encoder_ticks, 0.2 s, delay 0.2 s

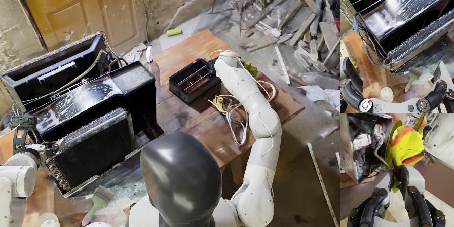R joints 20 -57 -32 -45 -38 -35 60, 668 -498 211, 49 -54 -69, 65 -30 70, 8. L joints 20 19 -63 -122 -29 10 -68, 351 349 441, 80 -20 -57, -25 -97 -1, 126. Camera -259 93 1341, 55 -15 -82, -27 -96 -1
2270,1401,1686,1532,1615,1644,2725,8,2271,2261,1326,656,1719,2164,1273,126

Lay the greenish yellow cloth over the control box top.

2263,1418,1724,1499,1756,1606,2813,0,2271,2261,1326,656,1719,2164,1273,126
